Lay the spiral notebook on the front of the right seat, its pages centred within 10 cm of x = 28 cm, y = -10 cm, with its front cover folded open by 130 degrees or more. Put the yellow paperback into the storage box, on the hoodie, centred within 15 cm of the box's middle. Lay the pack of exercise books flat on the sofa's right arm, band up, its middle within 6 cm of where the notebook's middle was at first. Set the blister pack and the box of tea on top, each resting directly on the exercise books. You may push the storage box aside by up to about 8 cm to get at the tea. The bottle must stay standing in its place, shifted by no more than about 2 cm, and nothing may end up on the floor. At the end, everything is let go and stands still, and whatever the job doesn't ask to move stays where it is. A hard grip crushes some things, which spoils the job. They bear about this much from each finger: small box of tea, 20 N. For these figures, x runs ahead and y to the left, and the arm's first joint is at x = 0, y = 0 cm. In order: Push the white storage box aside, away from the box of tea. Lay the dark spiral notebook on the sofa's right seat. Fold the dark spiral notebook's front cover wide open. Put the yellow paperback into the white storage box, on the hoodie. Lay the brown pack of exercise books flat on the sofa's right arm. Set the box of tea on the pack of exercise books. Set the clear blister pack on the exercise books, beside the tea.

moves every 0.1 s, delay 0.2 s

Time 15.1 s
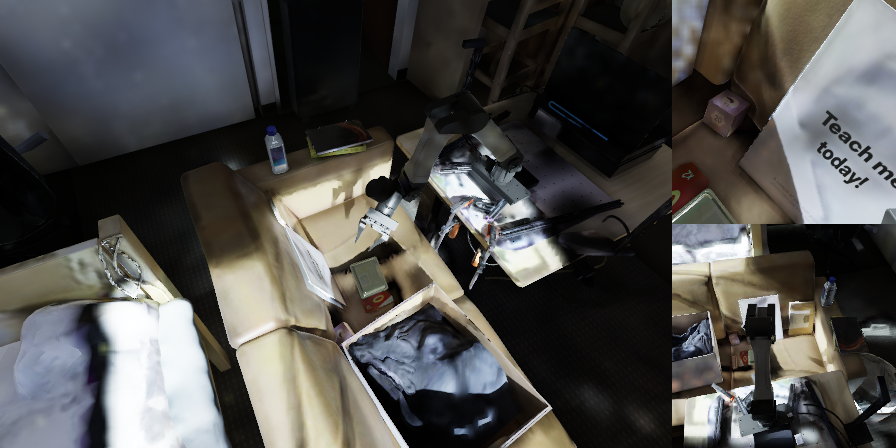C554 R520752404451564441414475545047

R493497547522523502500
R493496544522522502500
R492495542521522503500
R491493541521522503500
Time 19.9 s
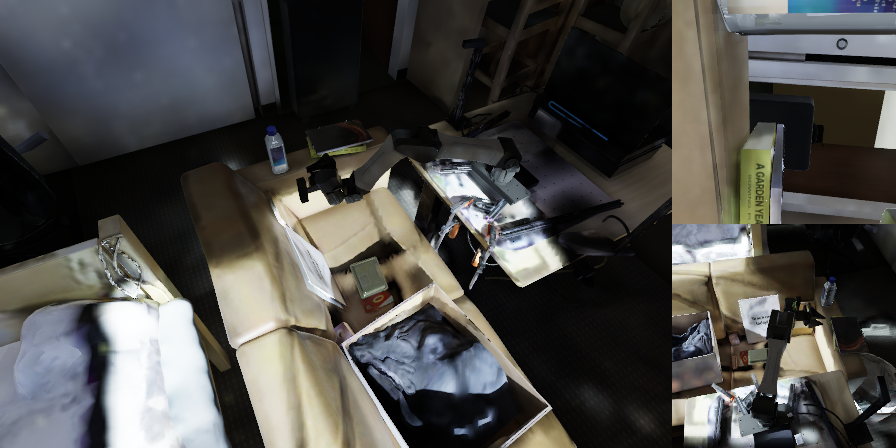C554 R491735486463514592498401514047

R496504515
R497505515
R498506518
R498507517
R496506515
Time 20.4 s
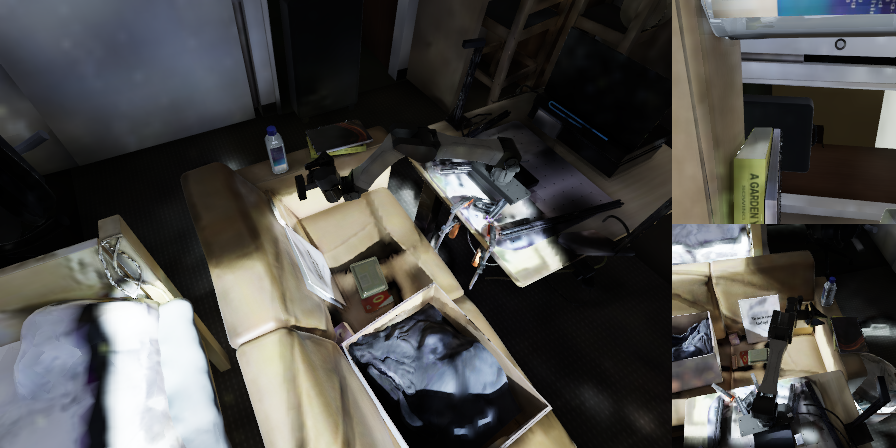C554 R490734489463513592499401514047

R497504510
R498503508
R498503508
R497503509
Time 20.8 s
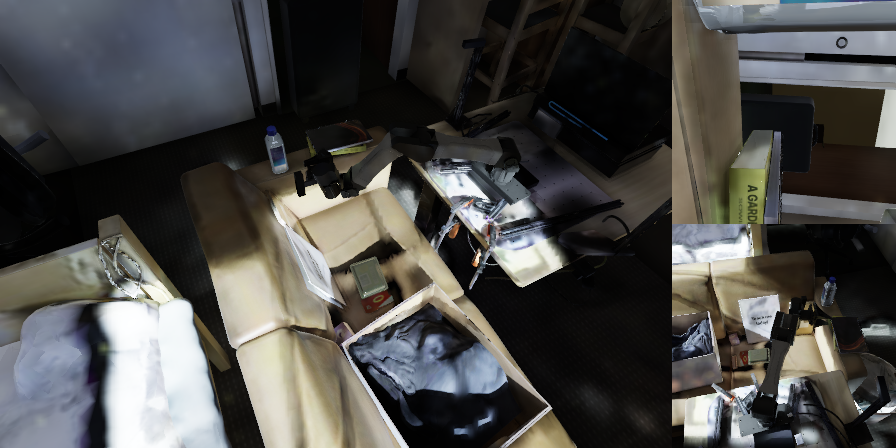C554 R488735493463513592499401514047

R498504510
R498505511
R500506509
R501506506
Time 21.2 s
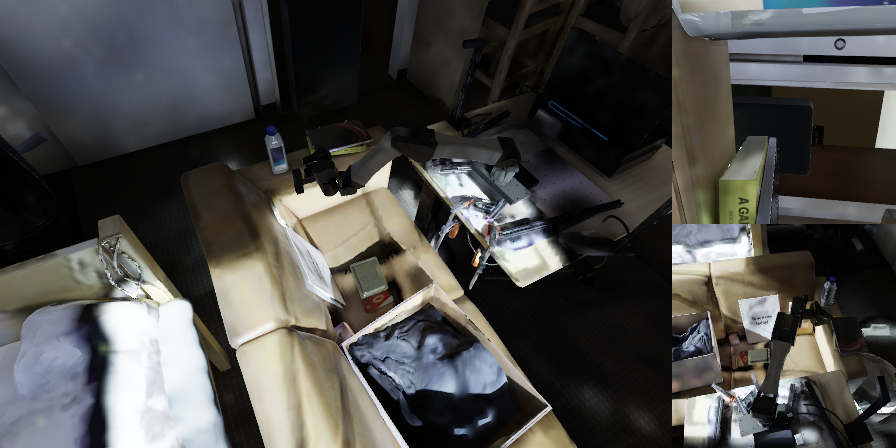C554 R487734495462513592501401514047

R502507503500501497500
R502507502500501497500
R503507501500501497500
R504507501500501496500
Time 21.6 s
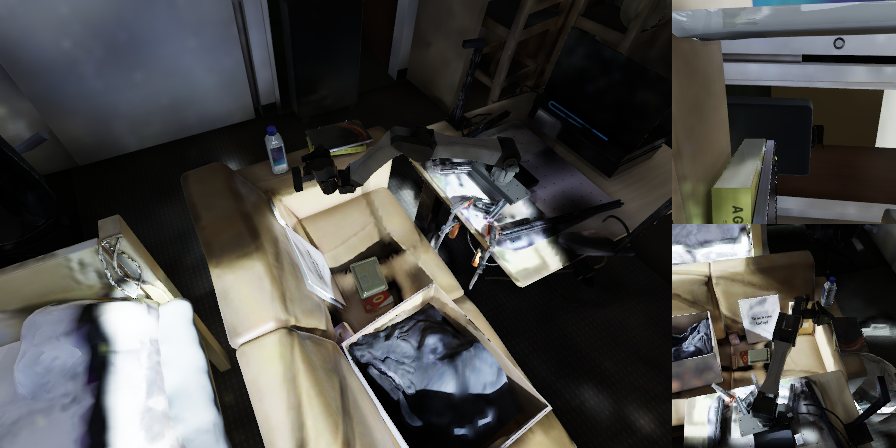C554 R486733496462513592502401514047

R504507501500501496500
R504506501
R503504501
R502502501
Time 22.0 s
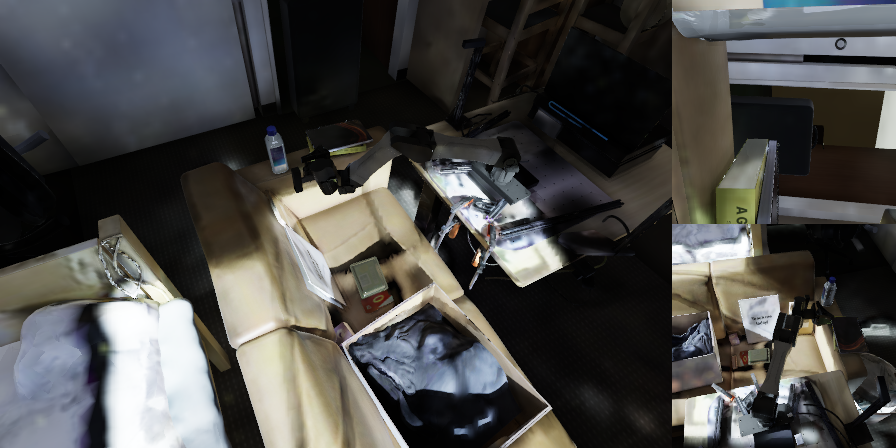C554 R486734496462513592500401514047

R502500501
hold
hold
hold
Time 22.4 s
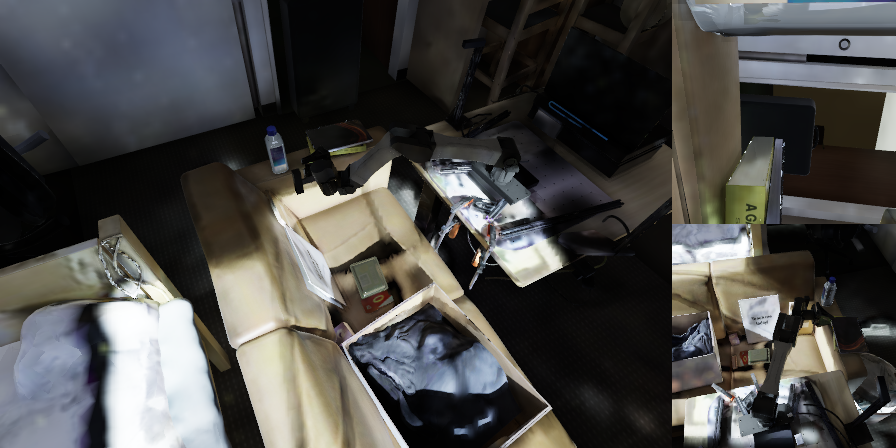C554 R487735497463514592498401514047

R501499500500500501460
R501499500500500501460
R500499500500500501467
R500499500500500501489
R500500500500500501492
